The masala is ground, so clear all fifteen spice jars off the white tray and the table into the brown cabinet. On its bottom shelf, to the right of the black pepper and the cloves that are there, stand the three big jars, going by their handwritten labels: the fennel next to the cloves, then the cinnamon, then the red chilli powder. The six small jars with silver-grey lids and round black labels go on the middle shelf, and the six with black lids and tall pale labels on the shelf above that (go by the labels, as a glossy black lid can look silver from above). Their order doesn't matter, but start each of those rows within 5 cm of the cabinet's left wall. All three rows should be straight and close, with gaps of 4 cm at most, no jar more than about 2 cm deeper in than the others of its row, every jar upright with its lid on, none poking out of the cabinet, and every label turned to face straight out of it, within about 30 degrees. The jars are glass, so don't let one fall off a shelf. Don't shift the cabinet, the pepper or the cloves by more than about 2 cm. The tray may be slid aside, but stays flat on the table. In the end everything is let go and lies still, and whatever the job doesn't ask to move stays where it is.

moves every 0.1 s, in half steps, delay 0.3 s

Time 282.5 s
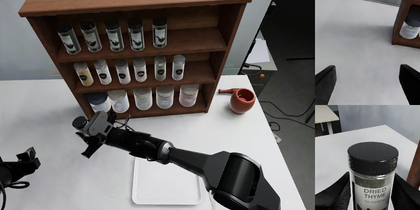C554 R438633328412527539541502591042 L407615297477560577596499529074

R602420553502532500490
R596426551502530500490
R586436544504528502490
R581442539504528502490
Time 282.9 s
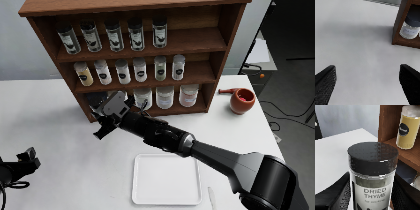C554 R454619338420527553555502583042 L407615297477560577596499529074

R577446537504528502490
R575446535504528502490
R577446535506528505490
R577444535506528505490
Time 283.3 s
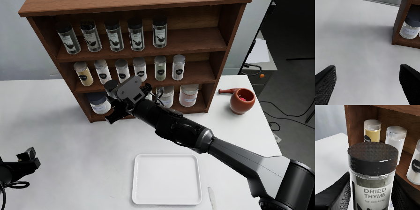C554 R467609345429527565567501574042 L407615297477560577596499529074

R579442535506528505490
R581444535508528503490
R581442535508530505490
R583440534508530505490
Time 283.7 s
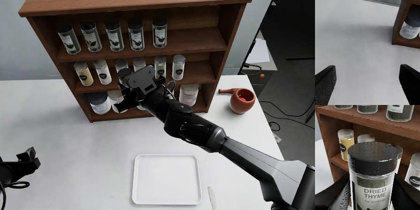C554 R477603350438525575577501563042 L407615297477560577596499529074

R584440532510532505490
R586442532510532505490
R588442532511532507490
R588442530511532507490
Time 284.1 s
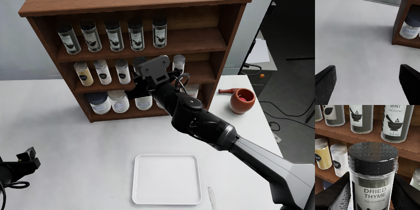C554 R488596355450523584586500551042 L407615297477560577596499529074

R590442528512534505490
R588444526512534505490
R567456518510524505490
R559460515510522505490
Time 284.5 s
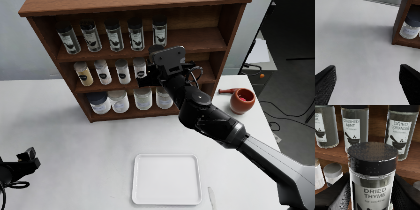C554 R500590361465518592593500536042 L407615297477560577596499529074

R555462515510520503490
R555462515510520503490
R547466512508516503490
R541472510508514503490
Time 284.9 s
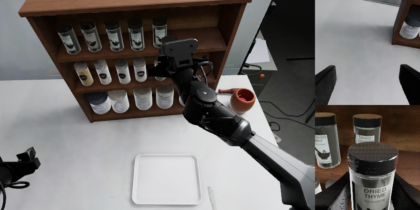C554 R509585364476514596597500524042 L407615297477560577596499529074

R535474509508512501490
R533476509506512501490
R533478509506512501490
R531480509506512501490
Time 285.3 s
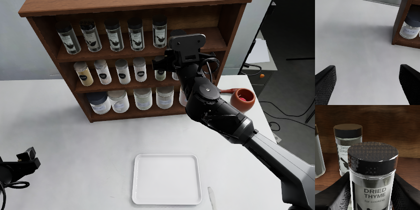C554 R514583366483512598598501517042 L407615297477560577596499529074

R527486508504510500490
R523488510504508500490
R519490512504508500490
R517492512504506498490
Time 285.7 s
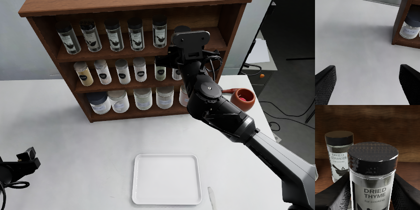C554 R517580367487509599599501513042 L407615297477560577596499529074

R513494509
R511494507
R512496505
R512496505
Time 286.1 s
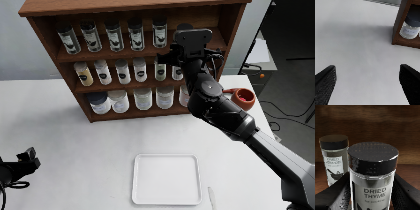C554 R518579368489508599599501511042 L407615297477560577596499529074

R512496505
R508496503
R506498503
R502498500
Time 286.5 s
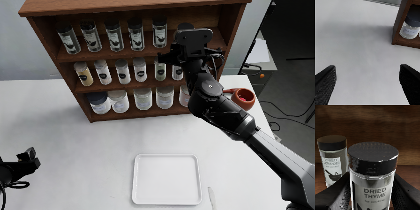C554 R519579368489508599599501511042 L407615297477560577596499529074

hold
hold
hold
hold
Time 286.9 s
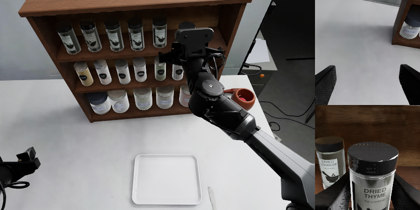C554 R520579369490507599600500510042 L407615297477560577596499529074

R498502518
R499502536
R500504550
R495506556
R489506553
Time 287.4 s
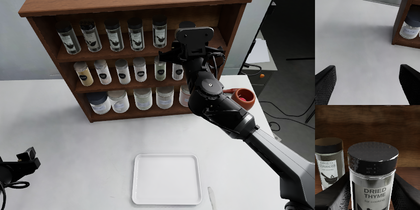C554 R520578370491507599600500509042 L407615297477560577596499529074

R487506553
R488504545
R488504541
R489506529
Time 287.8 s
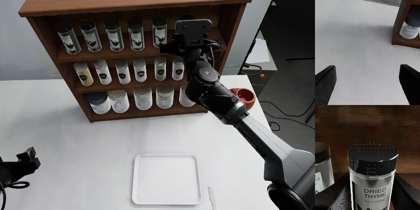C554 R521579380493507600600501507042 L407615297477560577596499529074

R490508519
R491512511
R491512507
R494508503
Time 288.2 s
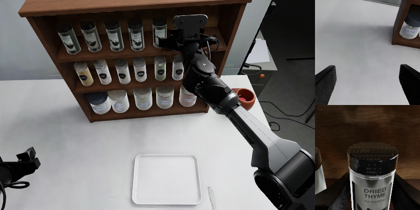C554 R520581386493508599600500507042 L407615297477560577596499529074

R494508501
R492510501500496500519
R492510501498496500519
R492508501498496500516
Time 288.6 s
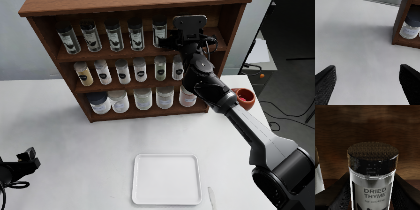C554 R520582387493507600600501507042 L407615297477560577596499529074

R492510501
R495508493
R499508488
R500504480
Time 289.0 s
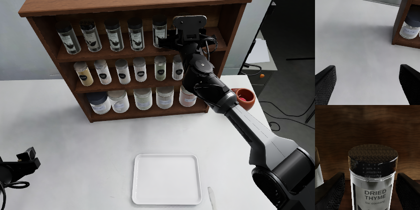C554 R520582388492506600600501507059 L407615297477560577596499529074

R503490470
R504480458
R504478452
R505480444
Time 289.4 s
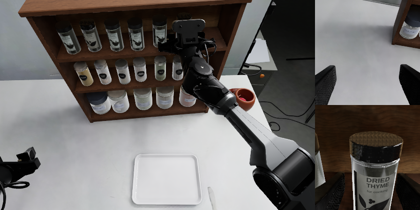C554 R519585387492509599600500508059 L407615297477560577596499529074

R507482442
R511484441
R513484441
R516484435
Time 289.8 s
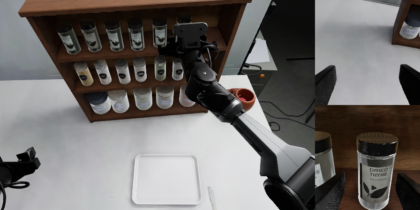C554 R519583380490508599599500510059 L407615297477560577596499529074

R518484433
R515484447500504500500
R516486453
R516490459
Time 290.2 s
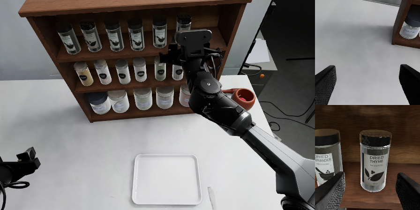C554 R520582371489508599599500511059 L407615297477560577596499529074

R514494459
R513494465
R510494475
R510492479
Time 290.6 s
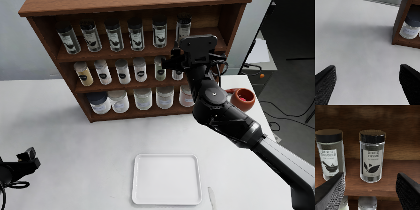C554 R521581365490508599599500510059 L407615297477560577596499529074

R510492477
R512492475
R512492475
R512494475
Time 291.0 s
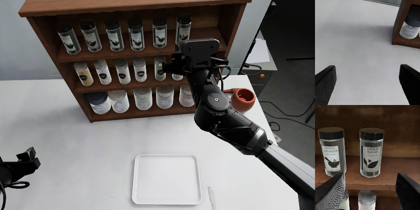C554 R522581361490509599599500510059 L407615297477560577596499529074

R510494481
R509494487
R509492491
R509492493
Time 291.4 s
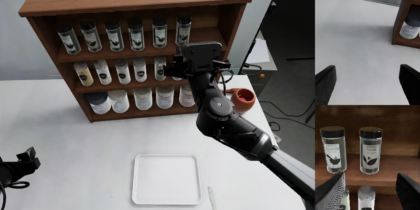C554 R522581358490509599599500510059 L407615297477560577596499529074

R509492493
R507494493
R504496496
hold
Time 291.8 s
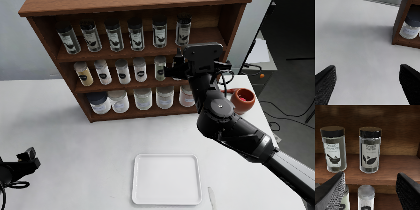C554 R523580357490508599600500510059 L407615297477560577596499529074

hold
hold
hold
hold
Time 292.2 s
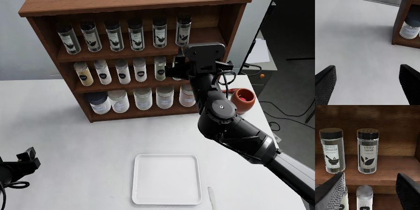C554 R523580356491508599600500509059 L407615297477560577596499529074

hold
hold
hold
hold
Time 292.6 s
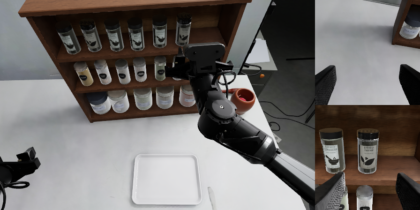C554 R523580356491508599600500509059 L407615297477560577596499529074

hold
hold
hold
hold
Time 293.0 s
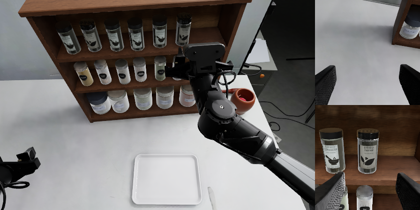C554 R523580356491508599600500509059 L407615297477560577596499529074

done
